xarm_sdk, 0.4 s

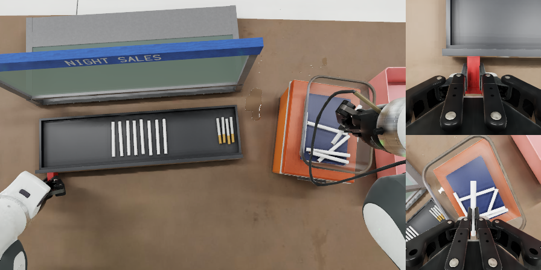R 556 -285 267, 18 2 -98, -58 -80 -12, 7. L 449 401 44, 34 3 -94, 9 -100 0, 18. Camera 446 18 877, 15 -2 -99, 0 -100 2
right.set_servo_cartesian([556.4, -285.0, 266.8, -172.8, -7.5, -36.9])
right.set_gripper_position(65)
left.set_servo_cartesian([448.9, 400.9, 44.3, 179.8, -19.9, 5.0])
left.set_gripper_position(170)

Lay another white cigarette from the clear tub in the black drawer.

right.set_servo_cartesian([561.3, -285.3, 265.6, -172.9, -7.3, -36.8])
right.set_gripper_position(0)
left.set_servo_cartesian([448.8, 401.0, 44.1, 179.8, -19.9, 5.0])
left.set_gripper_position(0)
